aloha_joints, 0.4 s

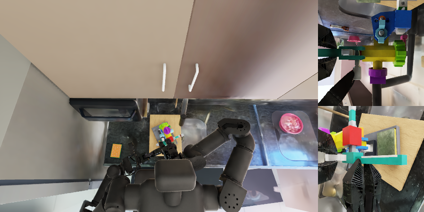R joints -98 -30 114 -152 55 17 86, 291 19 261, 57 22 -79, -37 93 -1, 13. L joints 35 34 -2 -126 108 43 -10, 249 15 215, 43 -90 -1, 4 1 100, 16. Camera 77 58 1347, 39 -1 -92, 0 -100 1
[0.616, 0.594, -0.033, -2.192, 1.890, 0.758, -0.176, 0.17, -1.716, -0.528, 1.989, -2.649, 0.956, 0.295, 1.498, 0.14]

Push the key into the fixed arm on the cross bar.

[0.616, 0.594, -0.033, -2.192, 1.890, 0.758, -0.176, 0.00, -1.705, -0.520, 2.011, -2.644, 0.979, 0.301, 1.498, 0.00]
